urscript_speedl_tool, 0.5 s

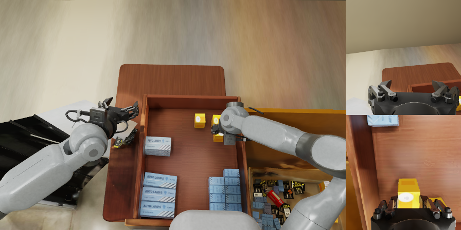R 207 1159 498, 1 97 26, -100 0 3, 44. L -167 858 491, 16 57 81, 98 -2 -18, 89. Camera 1249, 0 89 45, 100 0 0

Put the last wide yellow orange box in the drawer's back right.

speedl(in_tool([0.006, 0.000, 0.020, 0.00, 0.00, 0.00]), a=5) # right
rq_move(146) # right
speedl(in_tool([0.000, 0.000, 0.000, 0.00, 0.00, 0.00]), a=5) # left
rq_move(0) # left
